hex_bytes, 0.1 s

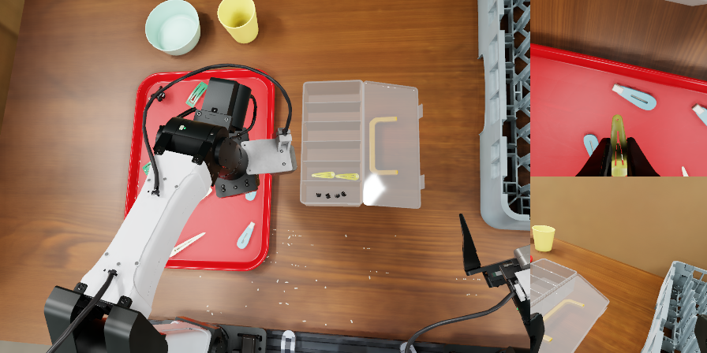R 201 663 77, -29 2 96, 93 -22 29, 94. L -177 752 169, 3 100 9, 17 8 -98, 12. Camera 869, -18 96 20, 98 18 0

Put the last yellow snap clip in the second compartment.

8008008008008008000008BD81681380280E853E96
